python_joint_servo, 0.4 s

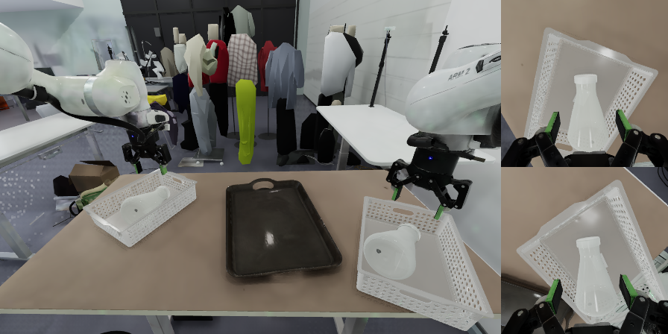R joints -12 -20 11 -142 5 121 49, 427 -415 132, 0 0 -100, -79 -61 0, 82. L joints -13 15 6 -99 -1 115 2, 628 325 130, 0 0 -100, -15 -99 0, 81. Camera -7 -37 487, 88 4 -47, 2 -100 -4
right.servo_j([-0.202, -0.355, 0.186, -2.471, 0.095, 2.114, 0.852])
right.gripper.move(0.082)
left.servo_j([-0.235, 0.268, 0.109, -1.731, -0.018, 2.009, 0.042])
left.gripper.move(0.081)

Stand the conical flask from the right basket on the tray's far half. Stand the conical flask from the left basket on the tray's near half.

right.servo_j([-0.207, -0.325, 0.180, -2.478, 0.110, 2.131, 0.834])
left.servo_j([-0.233, 0.307, 0.108, -1.709, -0.023, 2.002, 0.045])
